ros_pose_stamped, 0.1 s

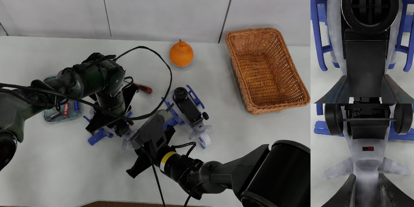R 276 72 62, 48 66 -58, 81 -59 0, 16. L 314 124 107, 0 -1 -100, 81 -59 0, 30. Camera 16 0 761, 48 4 -88, 7 -100 0
right_pose: {position: {x: 0.2762, y: 0.0720, z: 0.0623}, orientation: {x: -0.792, y: -0.401, z: -0.410, w: 0.208}}
right_gripper: {position: 0.0159}
left_pose: {position: {x: 0.3144, y: 0.1244, z: 0.1073}, orientation: {x: 0.892, y: 0.453, z: -0.002, w: 0.002}}
left_gripper: {position: 0.0299}

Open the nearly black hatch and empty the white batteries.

right_gripper: {position: 0.0000}
left_gripper: {position: 0.0247}
